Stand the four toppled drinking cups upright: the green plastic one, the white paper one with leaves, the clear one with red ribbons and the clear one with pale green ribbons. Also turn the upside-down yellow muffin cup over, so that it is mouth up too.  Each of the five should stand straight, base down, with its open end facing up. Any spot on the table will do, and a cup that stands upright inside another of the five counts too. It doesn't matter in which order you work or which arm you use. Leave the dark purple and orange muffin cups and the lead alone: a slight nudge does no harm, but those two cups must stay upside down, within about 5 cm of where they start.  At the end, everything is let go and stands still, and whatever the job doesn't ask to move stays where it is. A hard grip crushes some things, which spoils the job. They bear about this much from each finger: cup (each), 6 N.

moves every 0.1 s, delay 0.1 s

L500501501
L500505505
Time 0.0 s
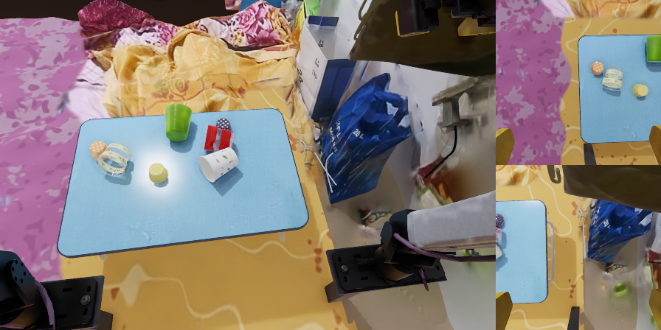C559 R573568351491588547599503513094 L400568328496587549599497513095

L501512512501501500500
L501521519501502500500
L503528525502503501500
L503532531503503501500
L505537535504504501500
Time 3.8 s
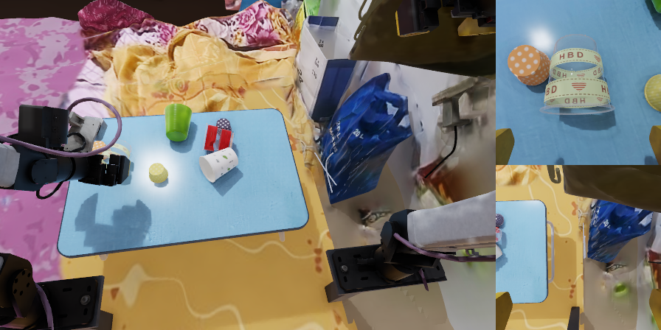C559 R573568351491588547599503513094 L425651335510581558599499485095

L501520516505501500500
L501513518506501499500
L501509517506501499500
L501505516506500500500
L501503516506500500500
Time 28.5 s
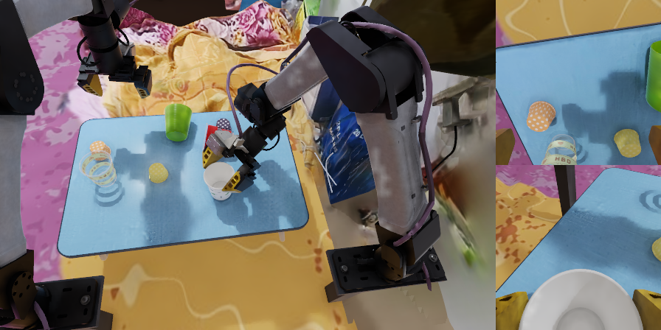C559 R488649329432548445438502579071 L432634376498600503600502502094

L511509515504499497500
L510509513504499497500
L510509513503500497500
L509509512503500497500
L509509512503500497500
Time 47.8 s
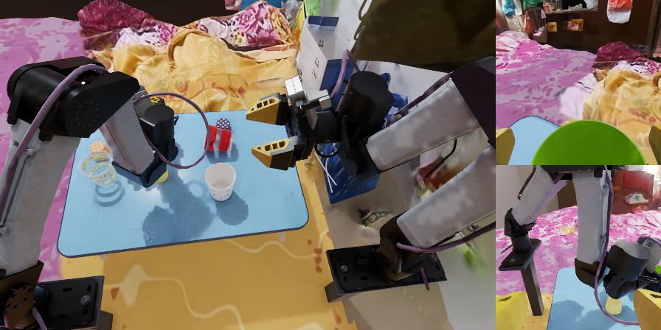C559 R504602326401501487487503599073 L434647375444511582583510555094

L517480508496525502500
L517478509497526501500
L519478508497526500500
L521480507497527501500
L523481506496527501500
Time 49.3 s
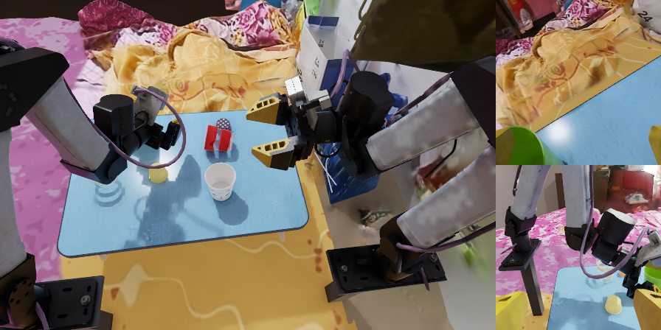C559 R504602326401501487487503599073 L452646371529542586589523459094

L527488499494528502500
L526488499494528502500
L525488497494528503500
L524489496493527503500
L523488495493527503500
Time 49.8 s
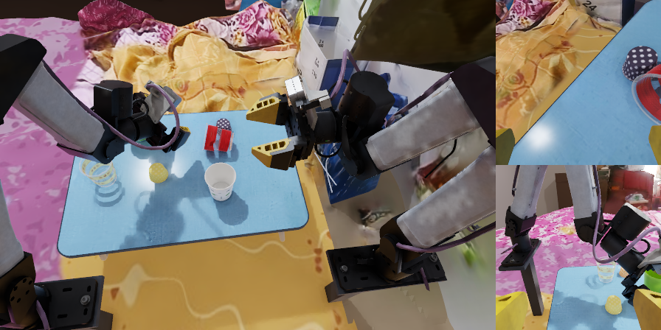C559 R504602326401501487487503599073 L461647370552553567570519431094

L521488494493527502500
L519488493493527502500
L517489492492527502500
L516492491492527502500
L514496489490526503500
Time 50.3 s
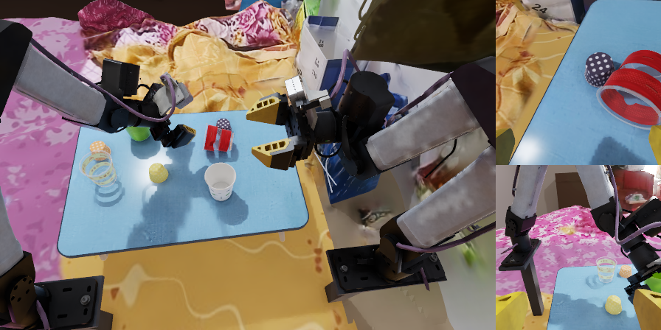C559 R504602326401501487487503599073 L468644371567559544544516412094

L511502486489525503500
L506505484489519502500
L505504484489518502500
L505502485489519502500
L505498489490520501500
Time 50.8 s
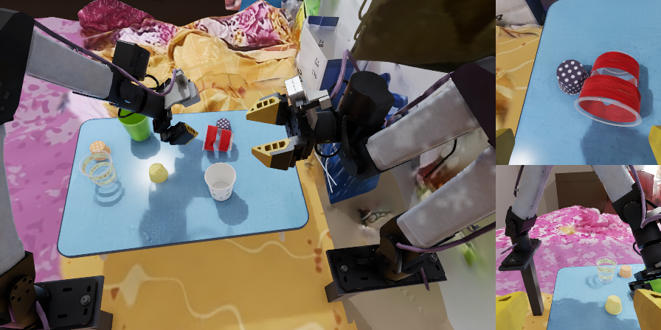C559 R504602326401501487487503599073 L471646370572566521520509402094

L505497489490520501500
L503498485490518501500
L502498484490516500500
L501497484491513500500
L501495486492510499500
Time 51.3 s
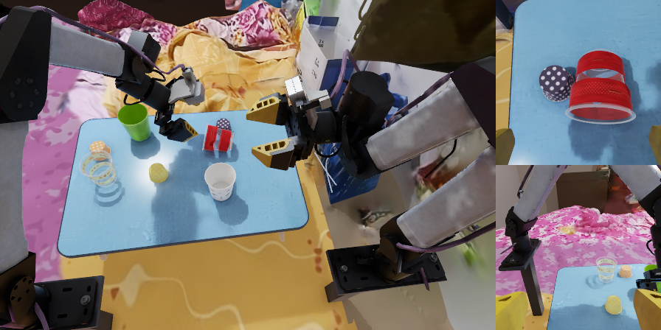C559 R504602326401501487487503599073 L473646370572570502500503400094

L501494488493507498500
L501493490494504497500
L501493492495502497500
L501492494496501497500
L502492496497501497500
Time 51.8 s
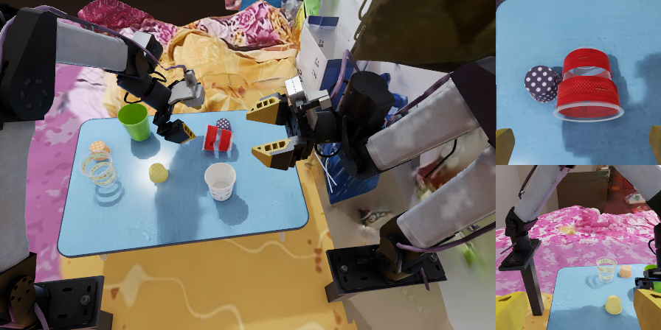C559 R504602326401501487487503599073 L473647368571570496494500400094

L502492498498501497500
L501494500
L500496500
hold
hold
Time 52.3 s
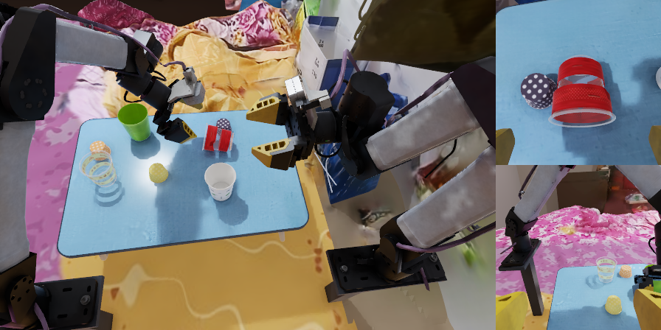C559 R504602326401501487487503599073 L474645367573568494493498400094

L499500502
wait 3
L503513501500501500500
L506525500500502500500
L506525499
L509527498
L510522499
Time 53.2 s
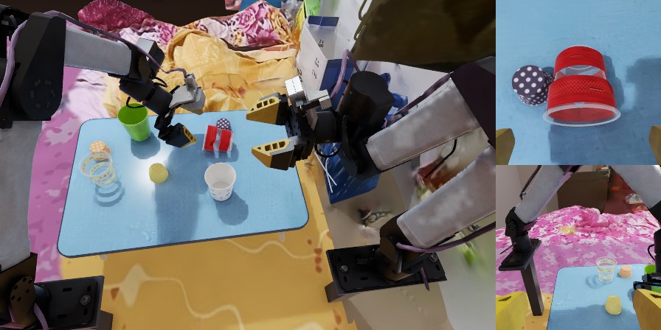C559 R504602326401501487487503599073 L473651367573568492493496400094

L512521499
L512522496
L509517495
L507516495
L505515495
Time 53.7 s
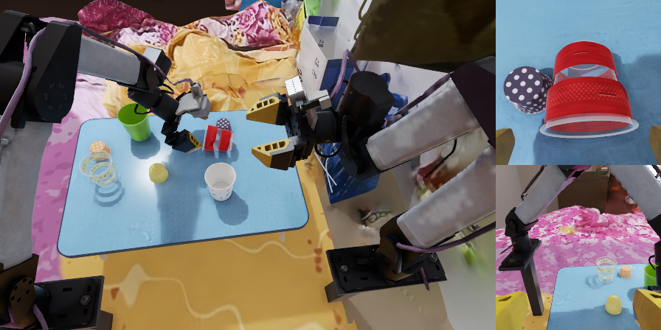C559 R504602326401501487487503599073 L477656369573568493492499400094

L506516494
L506517492
L507517492
L506517492
L505516493
